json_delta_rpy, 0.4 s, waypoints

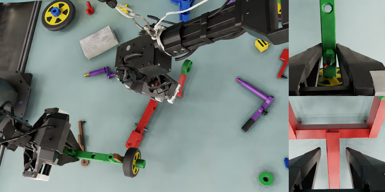R 21 -21 44, 7 -3 -100, -40 -92 0, 31. L -155 147 101, -8 -33 -94, -100 7 6, 15. Camera -244 -205 707, 34 29 -89, 10 -96 -27

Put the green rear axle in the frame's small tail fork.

{"right": {"position": {"x": -0.9, "y": -0.4, "z": -11.5}, "rotation": {"roll": -0.1, "pitch": -0.1, "yaw": 0.0}}, "left": {"position": {"x": -0.1, "y": 0.2, "z": 0.1}, "grip": 0.00}}
